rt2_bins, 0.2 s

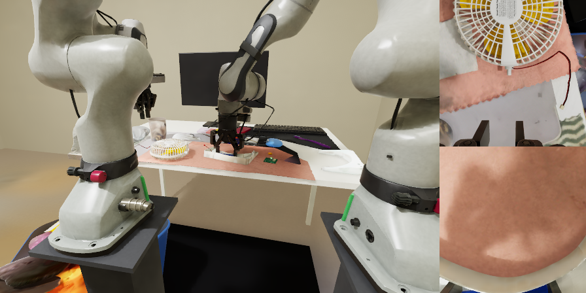R 382 81 15, -7 2 -100, -31 -95 0, 76. L 420 442 164, 0 0 -100, -94 34 0, 26. Camera -405 -28 333, 93 16 -33, 17 -99 0

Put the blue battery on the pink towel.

0 128 128 129 128 128 128 150 128 128 128 128 128 128 179
